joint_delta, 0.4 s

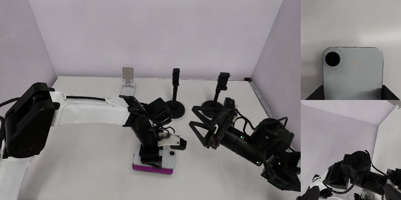R joints 50 62 18 48 -4 76, 220 -119 263, 59 81 8, 24 -8 -97, 87. L joints -58 123 94 -44 13 35, 218 -24 64, -5 -36 -93, -99 10 1, 71. Camera -170 4 676, 75 1 -67, 2 -100 1

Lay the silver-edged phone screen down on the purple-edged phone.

R500500500500500500501 L502531489517491516479
